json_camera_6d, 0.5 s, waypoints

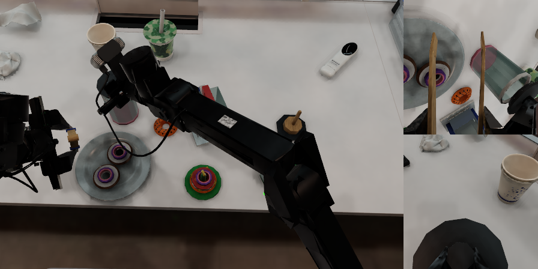R -201 -122 732, -67 -26 70, 64 -68 36, 20. L -271 11 657, 18 -8 98, -21 -98 -4, 44. Camera 737, 2 -47 -88
{"right": {"position": [-0.201, -0.122, 0.732], "rotation": [-0.375, -0.689, -0.620, 0.642, -0.676, 0.363], "gripper": 0.020}, "left": {"position": [-0.271, 0.011, 0.657], "rotation": [-0.961, 0.199, 0.194, -0.210, -0.977, -0.037], "gripper": 0.044}}

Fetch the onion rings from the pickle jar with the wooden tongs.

{"right": {"position": [-0.201, -0.115, 0.745], "rotation": [-0.366, -0.694, -0.620, 0.649, -0.668, 0.365], "gripper": 0.008}, "left": {"position": [-0.271, 0.010, 0.656], "rotation": [-0.961, 0.198, 0.196, -0.209, -0.977, -0.040], "gripper": 0.042}}
